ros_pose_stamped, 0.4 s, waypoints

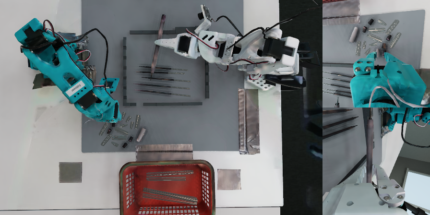R 42 7 65, 17 90 -40, 1 40 92, 9. L -138 101 38, -24 -18 -95, -3 98 -18, 14. Camera -117 -19 865, 1 2 -100, 5 -100 -2
right_pose: {position: {x: 0.0420, y: 0.0067, z: 0.0650}, orientation: {x: 0.050, y: 0.834, z: 0.545, w: 0.067}}
right_gripper: {position: 0.0088}
left_pose: {position: {x: -0.1382, y: 0.1006, z: 0.0385}, orientation: {x: 0.005, y: -0.989, z: 0.090, w: 0.121}}
left_gripper: {position: 0.0142}

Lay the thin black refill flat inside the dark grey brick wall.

right_pose: {position: {x: 0.0420, y: 0.0069, z: 0.0654}, orientation: {x: 0.050, y: 0.834, z: 0.546, w: 0.067}}
right_gripper: {position: 0.0000}
left_pose: {position: {x: -0.1167, y: 0.0716, z: 0.0585}, orientation: {x: -0.050, y: -0.966, z: 0.200, w: 0.153}}
